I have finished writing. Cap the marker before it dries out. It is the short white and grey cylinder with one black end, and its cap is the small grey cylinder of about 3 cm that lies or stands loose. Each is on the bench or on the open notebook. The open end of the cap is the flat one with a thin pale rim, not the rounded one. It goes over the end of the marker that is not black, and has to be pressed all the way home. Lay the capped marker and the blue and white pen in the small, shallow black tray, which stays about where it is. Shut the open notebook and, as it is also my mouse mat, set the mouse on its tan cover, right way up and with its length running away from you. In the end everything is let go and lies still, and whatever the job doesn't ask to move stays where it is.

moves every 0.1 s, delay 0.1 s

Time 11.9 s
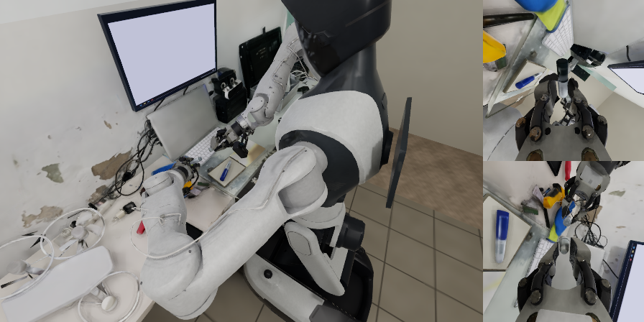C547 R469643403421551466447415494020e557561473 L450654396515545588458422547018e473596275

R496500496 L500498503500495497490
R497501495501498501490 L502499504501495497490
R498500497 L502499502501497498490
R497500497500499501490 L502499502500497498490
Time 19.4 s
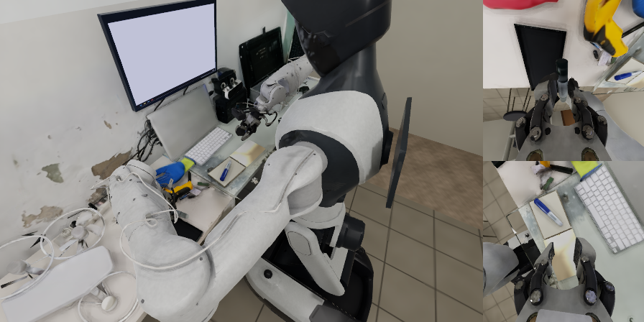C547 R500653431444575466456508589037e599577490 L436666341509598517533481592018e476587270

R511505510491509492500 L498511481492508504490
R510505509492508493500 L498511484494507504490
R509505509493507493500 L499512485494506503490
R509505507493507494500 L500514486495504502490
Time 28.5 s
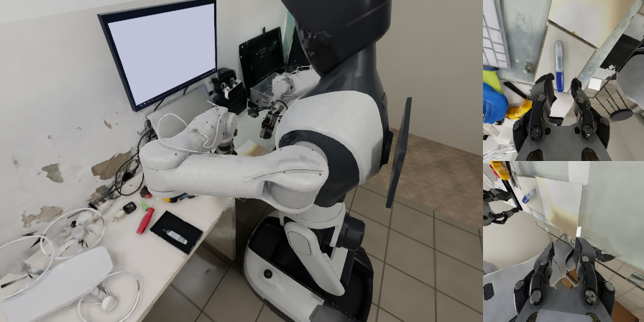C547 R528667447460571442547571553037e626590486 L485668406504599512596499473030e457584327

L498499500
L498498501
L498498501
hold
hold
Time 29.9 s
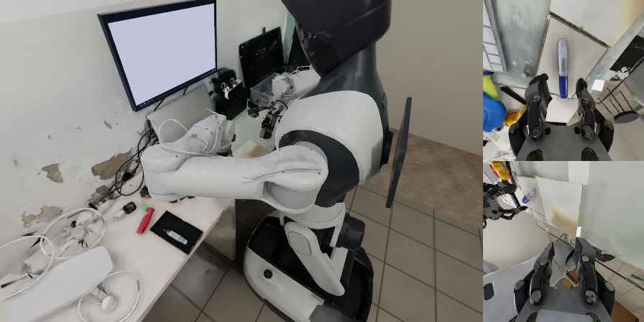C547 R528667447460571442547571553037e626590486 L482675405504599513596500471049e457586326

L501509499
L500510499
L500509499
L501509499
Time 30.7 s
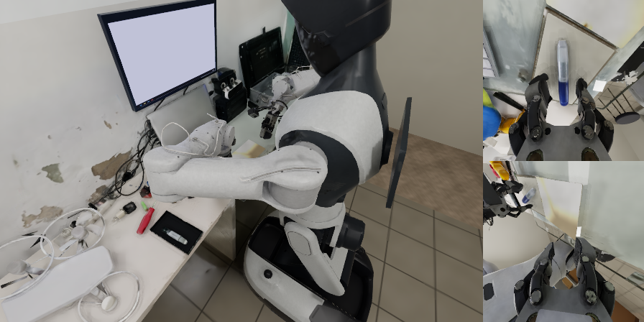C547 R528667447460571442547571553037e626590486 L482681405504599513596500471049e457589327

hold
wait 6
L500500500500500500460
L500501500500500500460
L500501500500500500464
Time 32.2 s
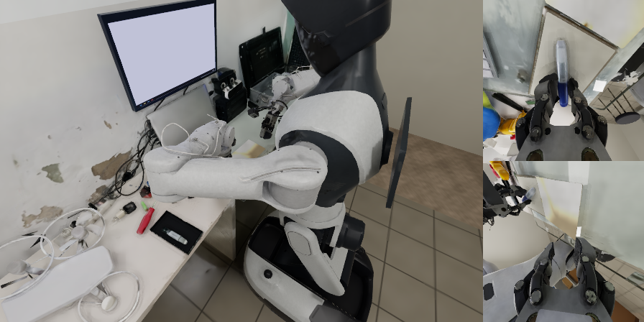C547 R528667447460571442547571553037e626590486 L482681405504599513596500470018e457589327

L494485493500494500490
L491483491501491501490
L488486483501488501490
L486488479501486500490
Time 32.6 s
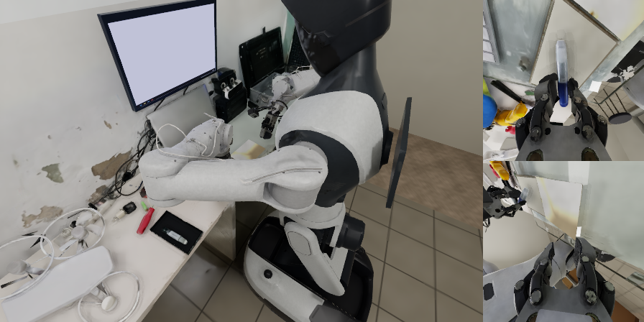C547 R528667447460571442547571553037e626590486 L480677401503599513598500480018e457587321

L483491474500484500490
L482491473500483500490
L481492471501483500490e506503463
L481493471501482501490e508504462
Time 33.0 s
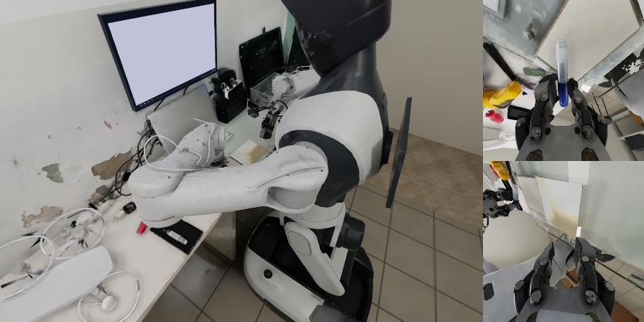C547 R528667447460571442547571553037e626590486 L473673390500599513600500503018e458586309

L482495470500481500490
L482495470500482500490
L481495470501482500490
L482495470501482500490
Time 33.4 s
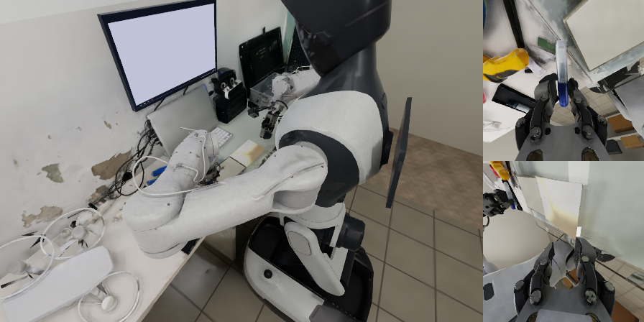C547 R528667447460571442547571553037e626590486 L465672377496599513596500529018e461586295

L482495470500481500490
L482496470500481500490
L481497470501482500490
L481497470501481500490
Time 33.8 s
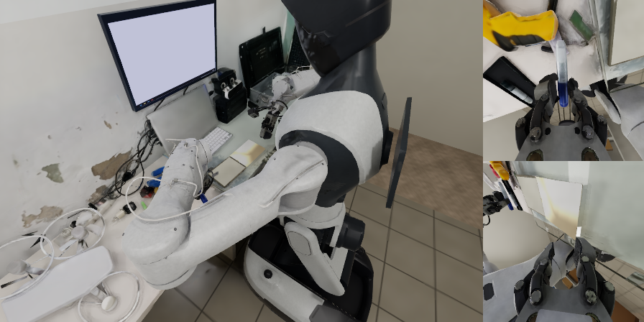C547 R528667447460571442547571553037e626590486 L457671365493599511585500553018e467585283

L481498470500481500490
L481498470500482500490
L480500471500482500490
L480501471501482501490
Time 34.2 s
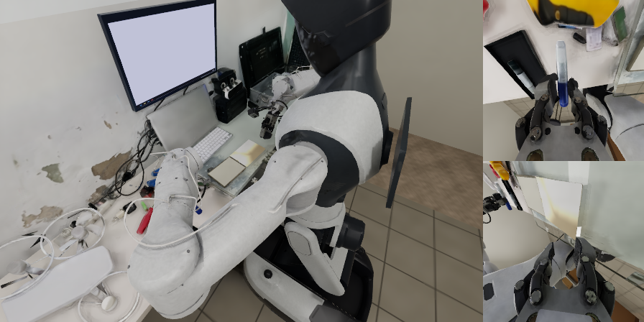C547 R528667447460571442547571553037e626590486 L449670352490599509568500573018e473584274

L483504474501485501490
L485507476500488500490
L488511480500492500490
L490514483500493500490
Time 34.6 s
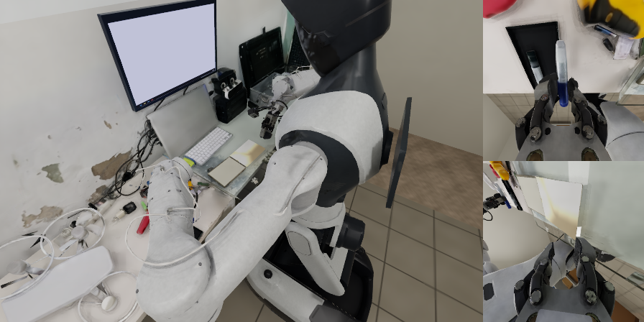C547 R528667447460571442547571553037e626590486 L443672343488599508553500585018e477584269

L494515487499495499490
L495515489499497499490
L498514494
L499513496
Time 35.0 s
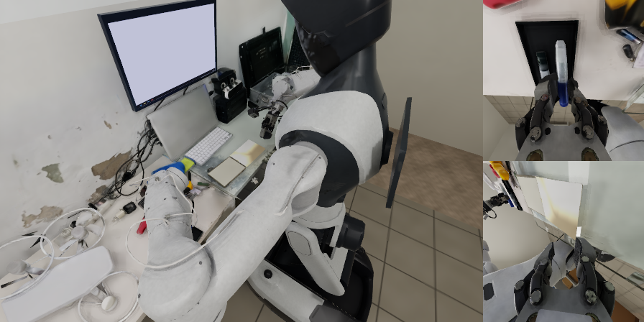C547 R528667447460571442547571553037e626590486 L440678338488599507548500588018e478585268

L500509498
L501508499
L501508500
L501508499
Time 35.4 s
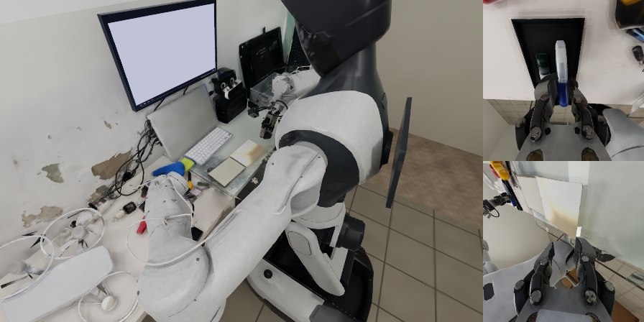C547 R528667447460571442547571553037e626590486 L439682337488599506547500588018e478586268

L500507499e500506500
L500504500e501505499
L500504501
L500506501
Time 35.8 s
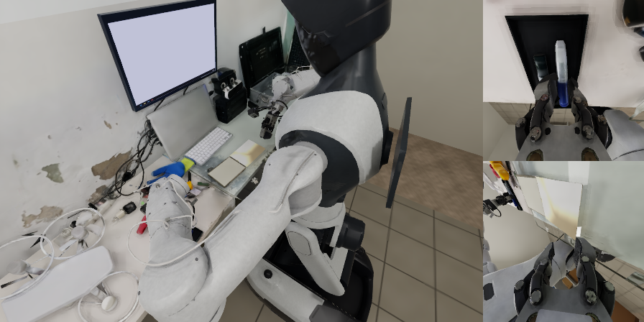C547 R528667447460571442547571553037e626590486 L440685337488599506547500588017e477587269

L499504501
hold
hold
hold
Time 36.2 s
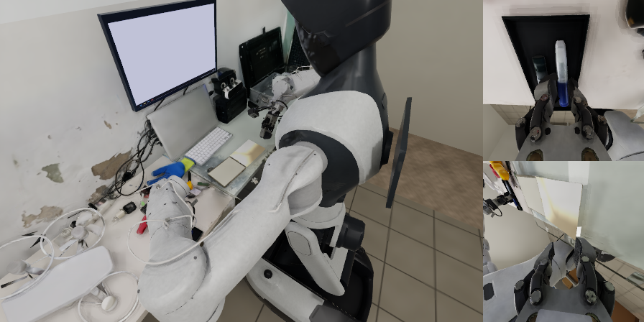C547 R528667447460571442547571553037e625590486 L439686337488599506547500588017e477588269

hold
R499505499 L501500500500499500514
R497511498 L500500500500499500513
R497516496 L500496500500500500510
R497518496 L501493500
R497518495 L500485503502500500500
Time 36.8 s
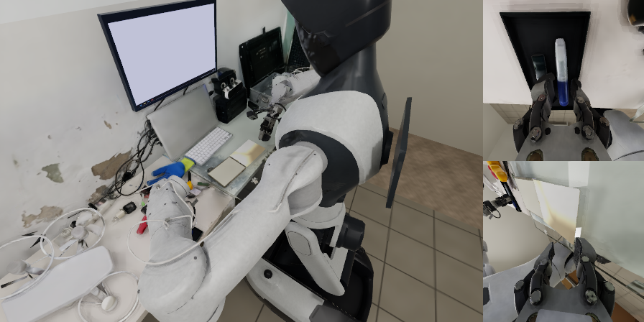C547 R527671446459571442546571553037e622590487 L440686337489599506547500588029e477587269

R497517494 L499480505503500499500
R496514493 L502473512504501498500
R495511492 L506469518505502497500
R497506495 L503478514504502498500
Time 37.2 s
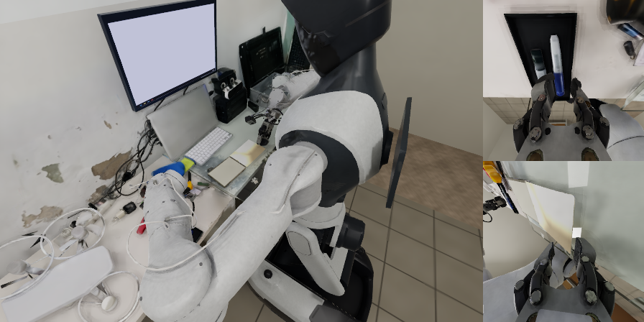C547 R524677444459571442547571553037e616589489 L442678339493599510548495588029e479586268

R498502495 L504484516505501498500
R496500495 L510484522507502495500
R496498494 L512482529508503495500
R496497495e491494502 L512483531507503495500
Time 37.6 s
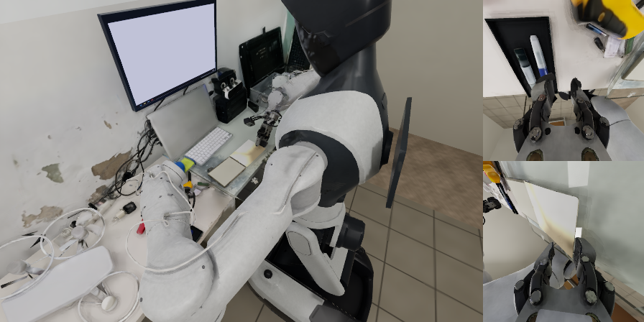C547 R523678442460571442547570553037e613589490 L446671347499598518550485585029e478585268

R496493495e495493501 L514485532508503494500
R498489497 L514486532508503494500
R498487497 L512487530507503495500
R497484497 L513487532508503495500
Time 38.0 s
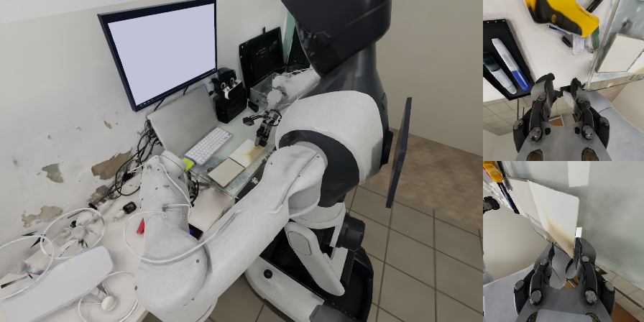C547 R522675440460571442547570553037e612587490 L453666359510596528551471581029e475586271

R496481496 L513488533508503495500
R496481496 L513489531507503495500
R494479495 L514490530507503494500e492512511
R493477493 L515490531508503494500e492513512
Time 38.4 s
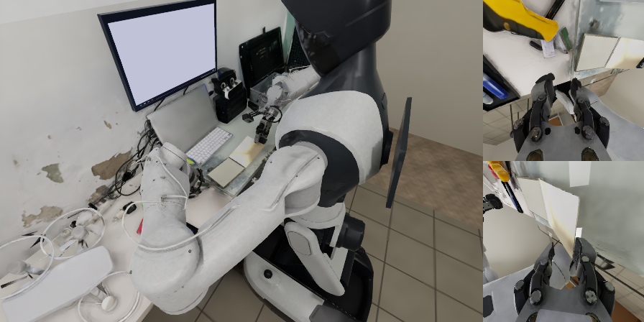C547 R521668439460571442548570553037e614586490 L459662372519591537552459575029e471588276

R492476492 L516491531508502493500
R491477490499499501500 L515492530507502493500
R490477489 L515491531507503494500
R490478488 L515491531507503494500
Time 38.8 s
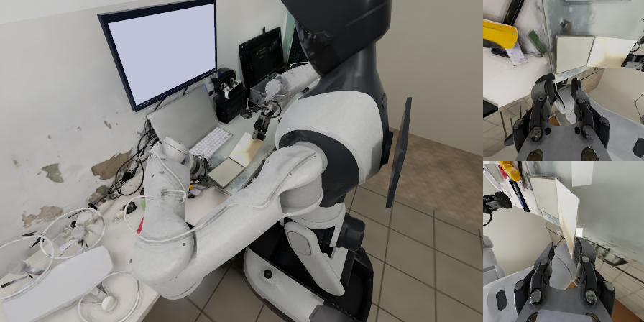C547 R518660436460570441547571552037e613583489 L466658385530584545550446568029e468592281

R489480488500500502500 L514492530507503494500
R488482487 L514493529507502495500
R489485487 L513493527506502495500
R490486488499499501500 L512494524506502495500e496515514
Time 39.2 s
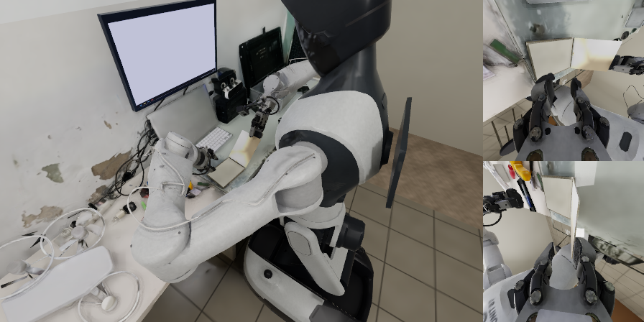C547 R513652431459569441547572552037e610581490 L473655397539576552547435560029e465595288

R489488486 L513495524506502495500e497516514
R487489486 L515496522505502495500
R492493490 L510496515503501497500
R494495492 L507497511503501498500
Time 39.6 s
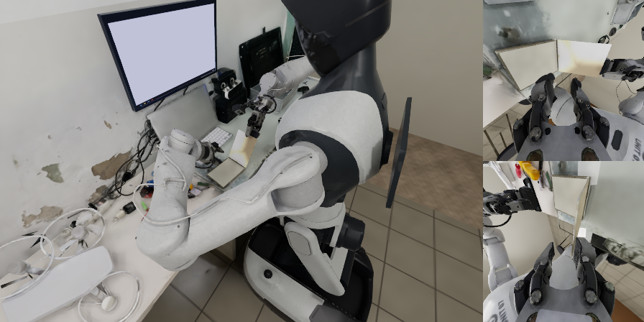C547 R509647426459568440546573551037e604578490 L478653406546570556544428554029e463600293

R493495492 L507497511503501498500
R492495491 L509498511503501497500
R493496492 L507498510504501497500
R496497494 L504499506502501498500
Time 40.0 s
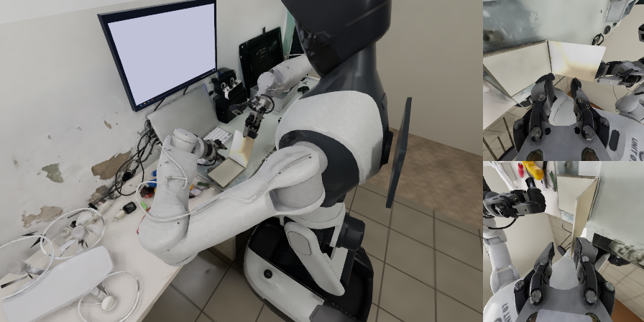C547 R506646422459568440546573552037e600577490 L482653410549565558542424550029e463602296

R496498495 L503499504
R496498495 L504499504501500499500
R496498495 L504499504
R497498497 L504499502
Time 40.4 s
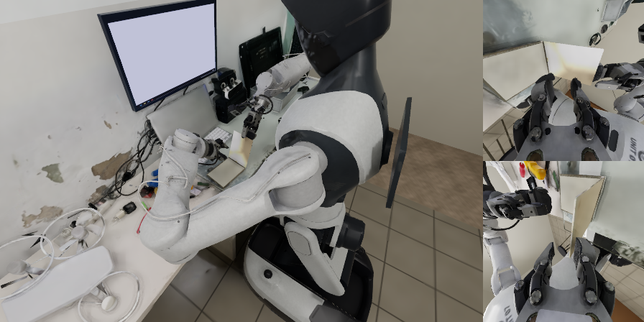C547 R504645420459569440545573552037e598576490 L484653412551564558541423548029e463603297

R497499497499500501500 L504498502501500499500
R496499497 L505499501502500499500
R497499496 L505499501
R498498498 L502499500
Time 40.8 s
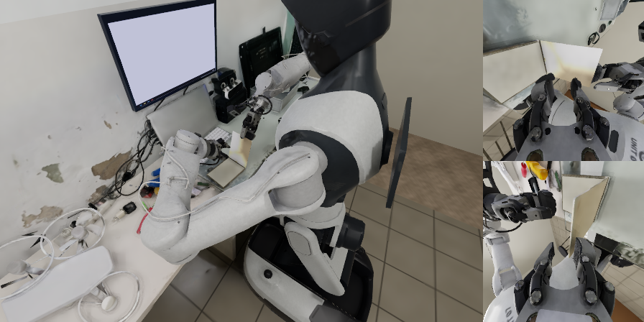C547 R503644419458568440545573551037e596576490 L486653412551562559541422547029e463604297

hold
hold
hold
R496499495 L499499500500500500471
R493499491 L500499499500500500471
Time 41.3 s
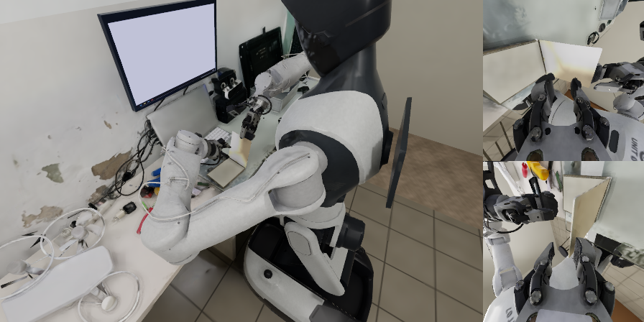C547 R502644418458568439545573551037e595575490 L486653412552562559541421546022e463604297

R486499482 L500500497500500500484
R480500475 L500500496
R482501476 L500500497
R487503482499499500500 L501500498500501499500
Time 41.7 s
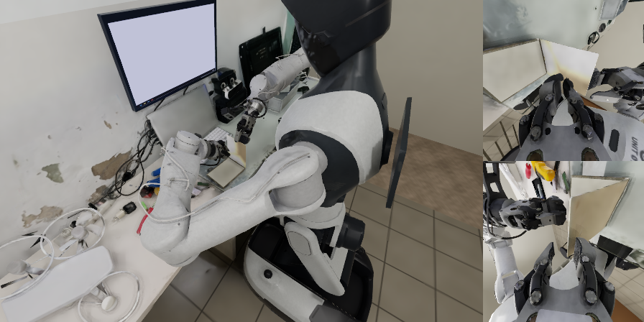C547 R496643411458568439545574551037e586574489 L486653411551562560541421547000e463604296

R492502490 L501500497
R496501495 L499500498
R501495503500502500500 L494504493499500502500
R506492510501503499500 L490507488497500503500
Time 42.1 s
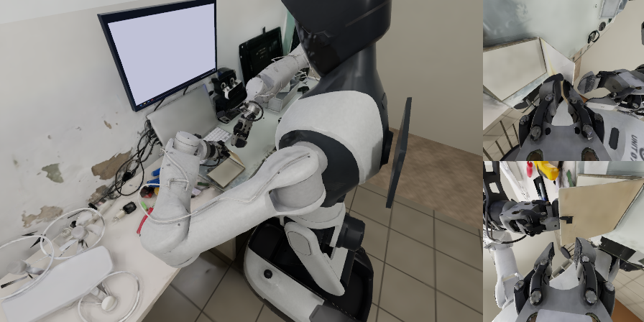C547 R493644407458567439545574550037e582574488 L485653410552562559541421547000e463603295

R510491517502504498500 L485514481495500504500
R513491520502506497500 L481519478494500505500
R517494524502509495500 L480524478493500506500
R518495526502510495500 L482525480493500506500
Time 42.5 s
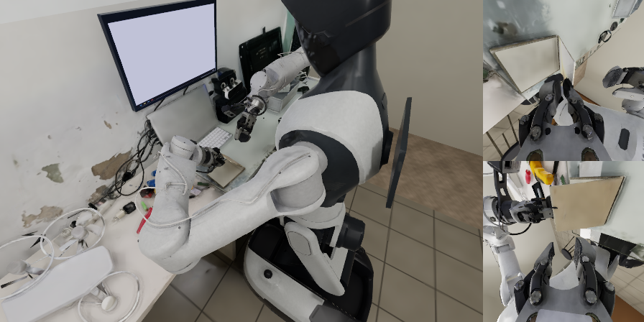C547 R498641414457570444552571548037e590573489 L479659403548569554546428552000e464602292

R519498528503512494500 L485527482493500505500
R520500529504514493500 L486529483494500505500
R520501528504514492500 L489529486494501505500
R520501527504514492500e527497497 L492529488494500504500e502510502
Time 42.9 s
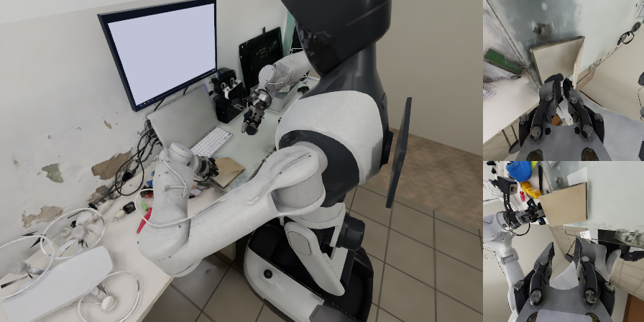C547 R506641426455577455567562541037e603574490 L472670396542577548551437558000e465602291

R520501528504514492500e526496496 L494524491496500503500e502511501
R520501528504514492500 L495519492497500501500
R519501528504514493500 L494512492
R520502528504514493500 L494508491
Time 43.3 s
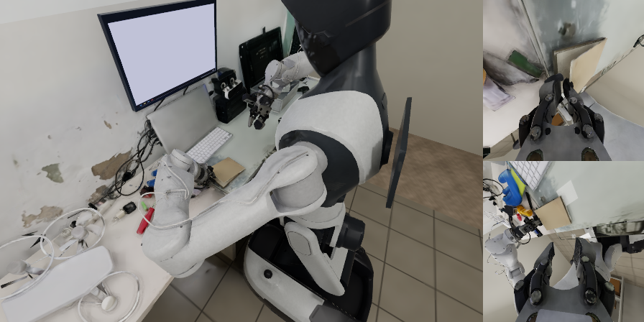C547 R514641437458585469581551528037e613573488 L469678392539581544554442561000e465604291

R520502528504514492500e520497494 L493506490
R520501527504514492500e518492493 L492504489
R520501529505514492500 L493498489
R520501528504514493500 L493493490
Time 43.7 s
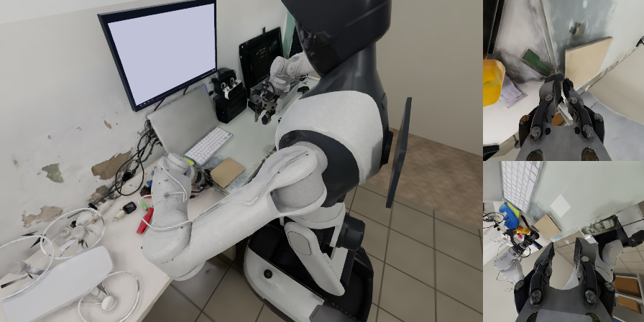C547 R523643449464591483591539513037e620573486 L466680389539581543554442561000e466604290

R520501528504515493500 L493482492
R520501529504515492500 L493474493
R520501529504514492500e508478490 L490473490
R520502530505514492500e505471488 L488475486
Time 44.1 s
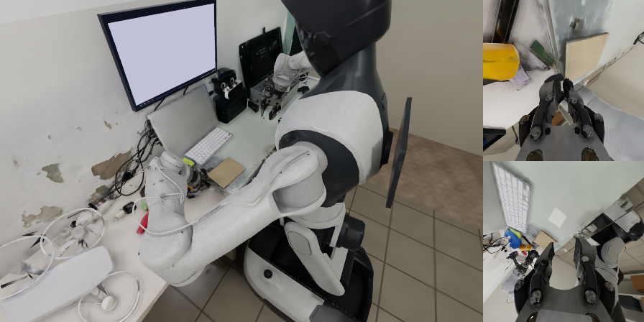C547 R532644460472596494596528494037e625570483 L464673384539581543553442561000e467600286

R519501528505513492500 L487477484
R518501526504512493500 L487479484
R516502523504511494500 L489483486
R515502521503510494500e494466484 L490485488
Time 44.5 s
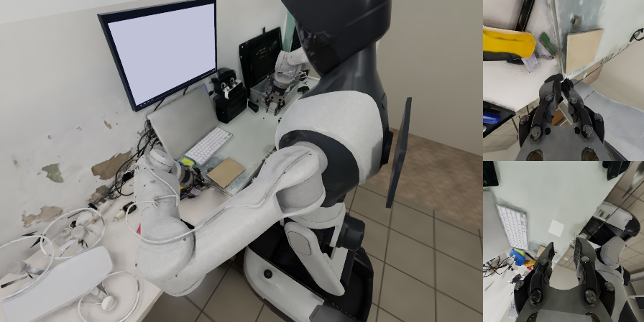C547 R539644470482598503596518478037e626560478 L459665378539581543553442561000e468596282

R513501518503509495500e491464483 L492488491
R513501519504508495500 L493490493
R514502518502508495500 L495492494
R516502521502509495500 L495493495
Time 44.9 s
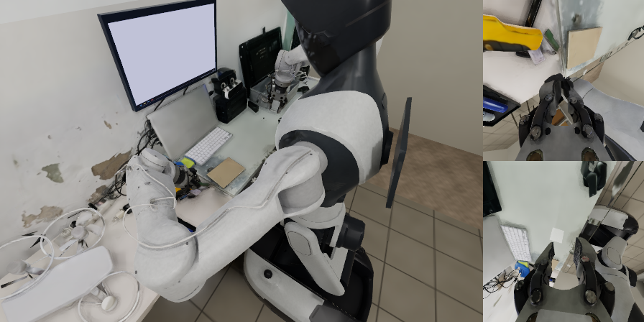C547 R545645477490599509594512467037e623550473 L457660374539581543554442561000e469594279

R519503526503511494500e487474484 L496495497
R521503529504512493500e482470482 L497497499
R525504532504510492500
R524505530502509494500
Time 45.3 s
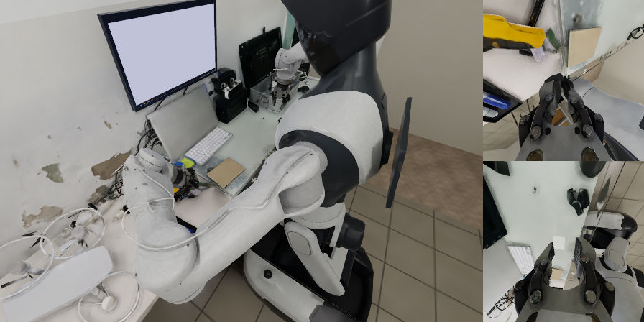C547 R552646488500599513588506454037e619542469 L456659373539582543554442561000e470593279

R523505529502509495500e489488493
R523505529502508496500e488488492
R525505531503506495500
R523505529502505496500
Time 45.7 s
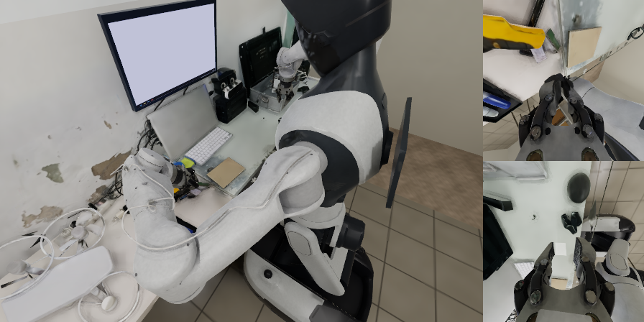C547 R561647500508598516583502444037e617539467 L456659373539582543554442561000e470593279

R522506527500504498500
R522507527500503499500e498500501
R521507527500503499500e492496499
R524506529
